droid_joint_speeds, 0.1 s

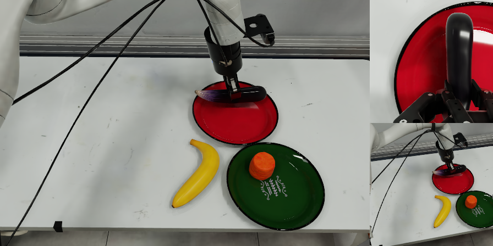R joints 29 73 170 -63 -69 -79 -6, 674 -35 67, 16 -20 -97, -79 -62 0, 30. Camera 102 -203 657, 54 31 -78, 50 -86 0

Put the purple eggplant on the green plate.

[0.07, 0.12, 0.01, -0.08, 0.02, 0.00, 0.21, 1.00]
